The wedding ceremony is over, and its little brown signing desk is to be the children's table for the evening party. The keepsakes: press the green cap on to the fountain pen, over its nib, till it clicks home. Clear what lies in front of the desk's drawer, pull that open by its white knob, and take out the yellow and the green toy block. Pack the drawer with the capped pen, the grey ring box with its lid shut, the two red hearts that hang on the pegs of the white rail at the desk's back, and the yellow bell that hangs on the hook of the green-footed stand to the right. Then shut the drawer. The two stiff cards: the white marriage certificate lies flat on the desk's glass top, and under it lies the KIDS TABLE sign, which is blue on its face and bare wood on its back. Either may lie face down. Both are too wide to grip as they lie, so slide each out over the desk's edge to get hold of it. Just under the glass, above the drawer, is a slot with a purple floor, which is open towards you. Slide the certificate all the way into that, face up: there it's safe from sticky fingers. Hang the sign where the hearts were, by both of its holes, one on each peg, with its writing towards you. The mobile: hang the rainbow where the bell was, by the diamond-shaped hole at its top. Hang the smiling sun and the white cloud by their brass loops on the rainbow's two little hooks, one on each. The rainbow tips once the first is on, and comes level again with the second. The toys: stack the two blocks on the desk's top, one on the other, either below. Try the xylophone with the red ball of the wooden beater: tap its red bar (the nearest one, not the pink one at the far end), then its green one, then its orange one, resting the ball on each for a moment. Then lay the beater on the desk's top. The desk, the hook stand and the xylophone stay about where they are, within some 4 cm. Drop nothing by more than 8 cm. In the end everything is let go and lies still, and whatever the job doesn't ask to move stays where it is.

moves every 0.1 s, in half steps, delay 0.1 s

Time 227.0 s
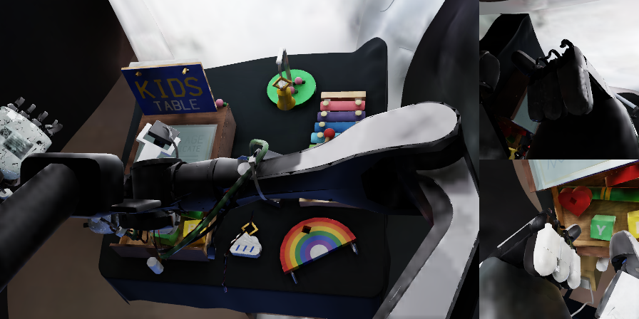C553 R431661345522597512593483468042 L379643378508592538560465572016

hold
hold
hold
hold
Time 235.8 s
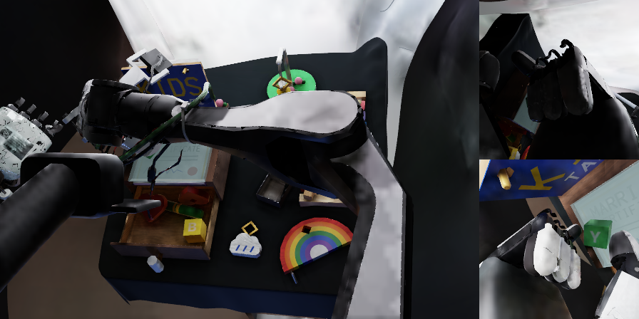C553 R425653381525597507576485436041 L379643378508592538560465572016

R500500498500500500506
R500502500500500500505
R500474500500500500505
R500448500500500500505
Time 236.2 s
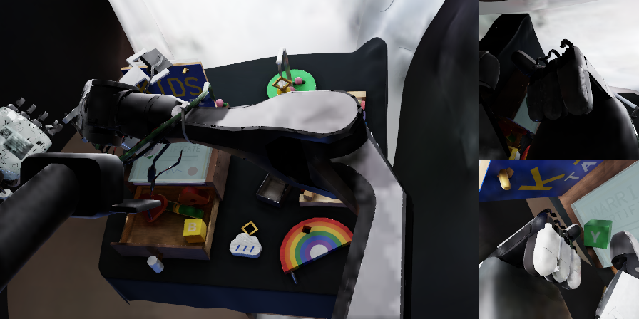C553 R425652380526596506575484436042 L379643378508592538560465572016

R510436476493486505500
R522440452485472509500
R552480422482466511500
R578512410484466511500
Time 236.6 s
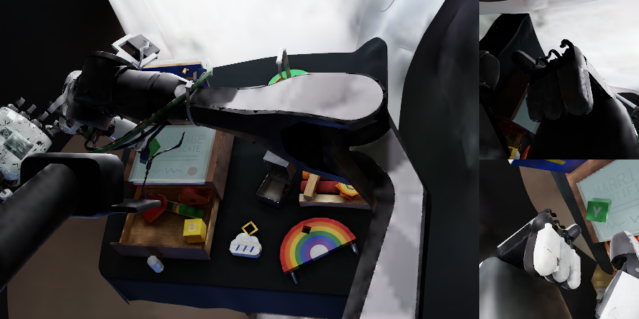C553 R425641373521598505585484450043 L379643378508592538560465572016

R585554403483462505496
R580576406486460502500
R567576418486466502500
R559566427488472502500
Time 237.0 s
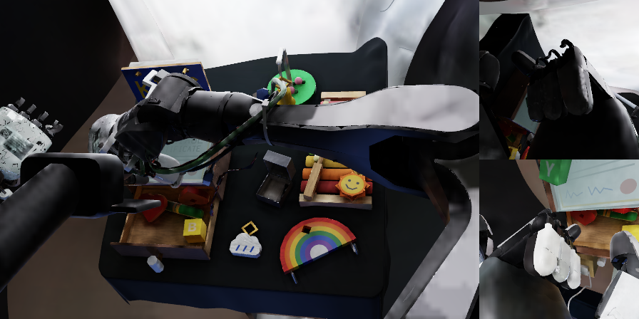C553 R437651355518598503597483480043 L379643378508592538560465572016

R544548450490480502500
R532534462492486499500
R519516483496494499500
R509506492
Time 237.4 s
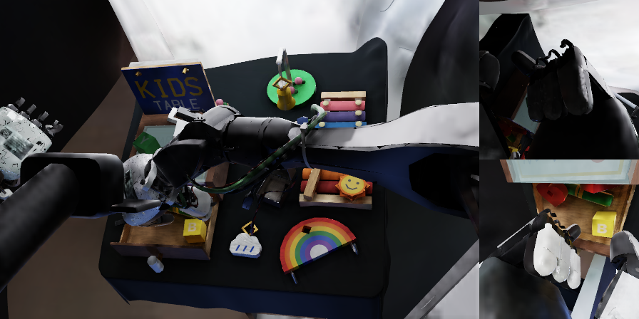C553 R444660345517598500598483496043 L379643378508592538560465572016

R504502499
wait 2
R504518499
R504536499500502500500
R502542498
